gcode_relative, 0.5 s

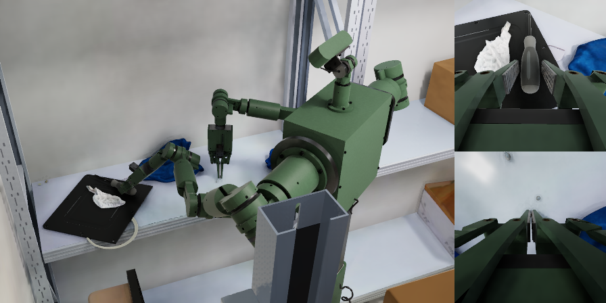R 524 -153 20, 1 0 -100, 83 56 1, 2. L 743 140 37, 67 1 -75, 2 -100 0, 42. Camera -507 1203 1290, 49 -67 -56, -81 -59 0

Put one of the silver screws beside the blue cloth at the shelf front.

T1 G91 G1 X-2.1 Y-11.1 Z20.8 A0.0 B0.0 C0.0 S0.0
T2 G91 G1 X-14.9 Y0.3 Z23.2 A0.0 B0.0 C0.0 S45.3
